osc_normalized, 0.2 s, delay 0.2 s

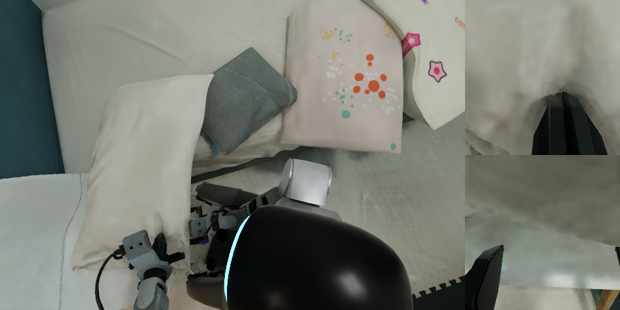R 260 15 504, 89 37 -27, 40 -91 9, 78. L 280 45 629, 34 -65 -68, -81 -57 13, 0. Camera 105 -31 1261, 8 -29 -95, -96 -27 0

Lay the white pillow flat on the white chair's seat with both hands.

[-0.021, -0.042, -0.020, 0.002, 0.032, 0.007, -1.00, 0.011, -0.056, 0.040, -0.017, -0.017, -0.004, 1.00]
